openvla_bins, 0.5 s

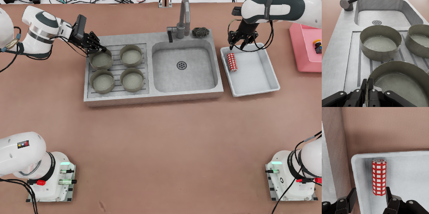R 383 -301 1101, -11 53 84, 99 -4 16, 55. L -291 -294 1103, 77 26 59, -1 92 -40, 8. Camera 1037, -1 -36 -93

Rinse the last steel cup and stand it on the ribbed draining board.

128 132 137 128 128 128 157 128 130 132 128 127 127 0
